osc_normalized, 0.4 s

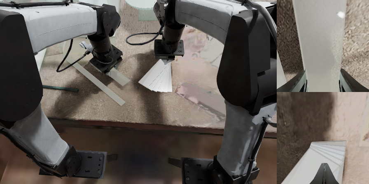R 392 -71 33, 1 0 -100, 1 -100 0, 0. L 340 143 33, -1 0 -100, 79 -61 -1, 38. Camera 46 4 525, 39 5 -92, 6 -100 -3

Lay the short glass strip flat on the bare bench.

[0.000, 0.000, 0.000, 0.000, 0.000, 0.000, 1.00, 0.248, -0.017, 0.015, -0.004, -0.005, 0.306, 1.00]
